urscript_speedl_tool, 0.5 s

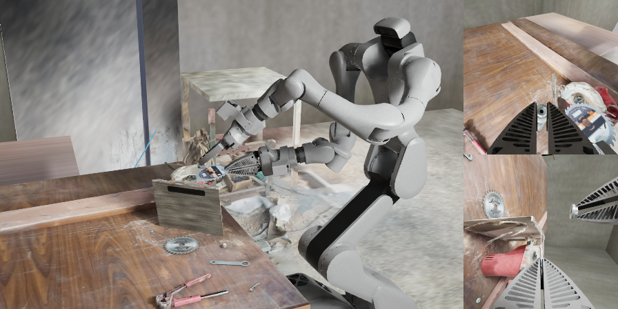R -12 679 1709, -98 19 -3, -19 -98 -7, 1. L -91 600 1596, -71 68 16, 22 0 98, 19. Base. Camera 903, 0 34 94, 100 0 0

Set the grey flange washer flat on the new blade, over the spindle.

speedl(in_tool([-0.006, -0.016, 0.008, -0.02, -0.01, 0.00]), a=5) # right
rq_move(255) # right
speedl(in_tool([0.001, -0.001, 0.000, 0.00, 0.00, 0.00]), a=5) # left
rq_move(240) # left
set_base([0.000, 0.000, 0.000])
